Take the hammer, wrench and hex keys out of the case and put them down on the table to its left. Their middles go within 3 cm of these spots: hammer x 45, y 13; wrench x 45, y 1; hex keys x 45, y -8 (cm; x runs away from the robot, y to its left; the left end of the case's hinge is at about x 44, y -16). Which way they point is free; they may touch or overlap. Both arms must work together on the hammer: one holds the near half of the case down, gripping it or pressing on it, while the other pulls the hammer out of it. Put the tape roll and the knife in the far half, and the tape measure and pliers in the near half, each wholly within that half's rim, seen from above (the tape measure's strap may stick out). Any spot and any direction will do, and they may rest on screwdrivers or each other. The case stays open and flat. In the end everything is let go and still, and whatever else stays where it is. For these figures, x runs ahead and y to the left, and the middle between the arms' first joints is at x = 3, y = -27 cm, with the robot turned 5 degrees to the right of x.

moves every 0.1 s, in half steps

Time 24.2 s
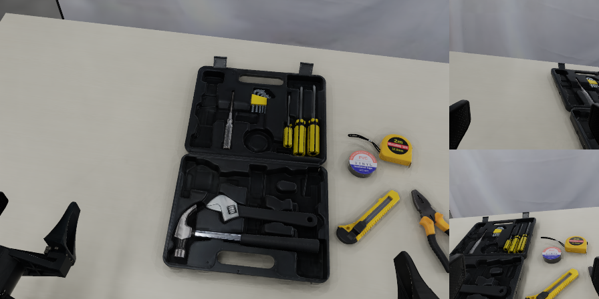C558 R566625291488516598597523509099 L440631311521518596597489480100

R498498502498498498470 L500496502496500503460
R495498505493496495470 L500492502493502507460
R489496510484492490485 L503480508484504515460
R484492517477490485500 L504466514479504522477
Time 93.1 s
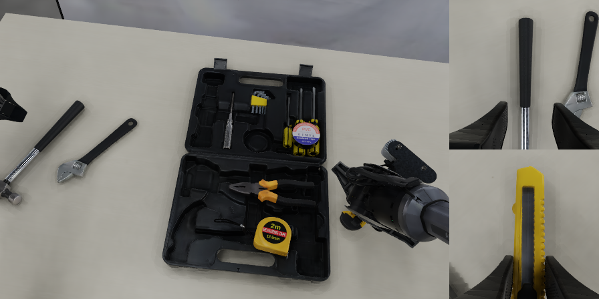C558 R566668326531588536564508423024 L409652364534591523584482449037

R505474503506502499490
R504482501
R504486499
R504488499
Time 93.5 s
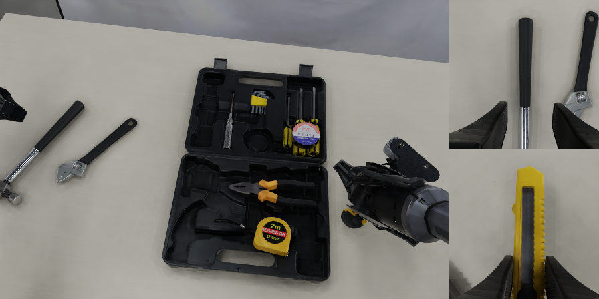C558 R566667327532588536563509423024 L409652364534591523584482449037

R502488502
R502488502
R502490502
R500492502
R500496500
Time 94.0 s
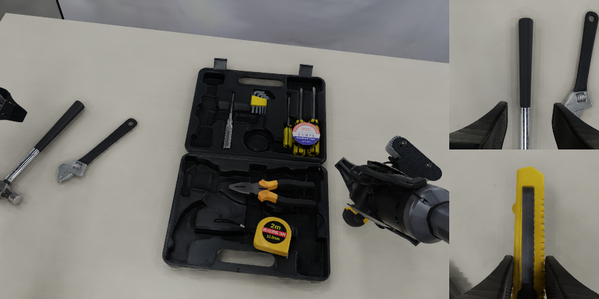C558 R567666327532587537563509423024 L409652364534591523584482449037

hold
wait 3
R489492508500494500490
R480484515500490500490
R460474531500480498490
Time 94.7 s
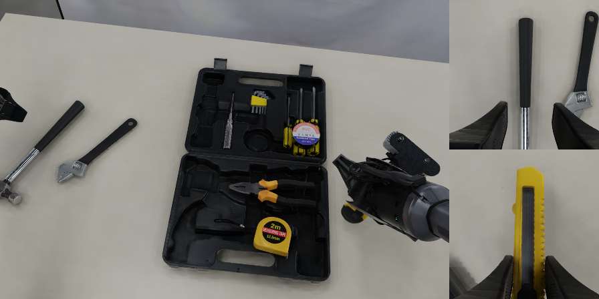C558 R565664329532587539566509425024 L409652364534591523584482449037

R444468541498474498490
R451476534496478499490
R447492535494474499490
R441504538491470497490
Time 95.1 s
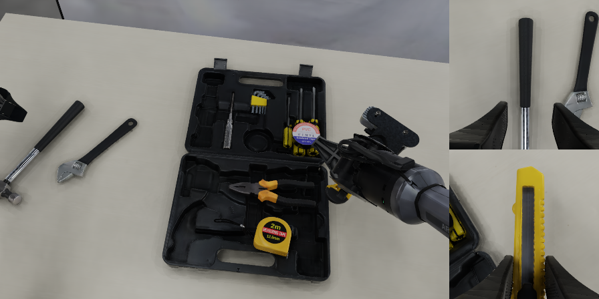C558 R556658336526586543576509435024 L409652364534591523584482449037

R445510535493472497490
R440510540493468497490
R434512545493468497490
R438512542494470499490
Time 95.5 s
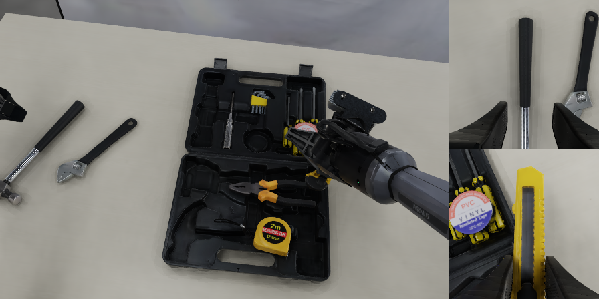C558 R548658343521586546585507447024 L409652364534591523584482449037

R436514543494468499490
R432514545494466499490
R438514542496468499490
R436514543496468499490
